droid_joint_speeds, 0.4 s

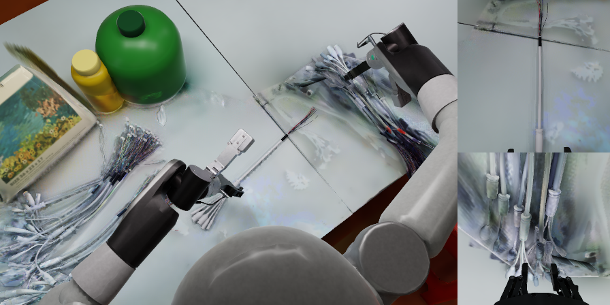R joints 94 77 -125 -51 -107 -39 -35, 394 -670 84, 30 -4 -95, 0 100 -5, 31. L joints -61 7 83 -86 -59 63 -4, 341 -167 82, 6 -46 -89, -98 -19 3, 69. Camera 108 2 1091, 28 -20 -94, -59 -81 0

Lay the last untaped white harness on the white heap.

[0.00, 0.00, 0.00, 0.00, 0.00, 0.00, 0.00, 0.53, -0.10, -0.05, 0.18, 0.03, -0.10, 0.01, 0.03, 0.00]
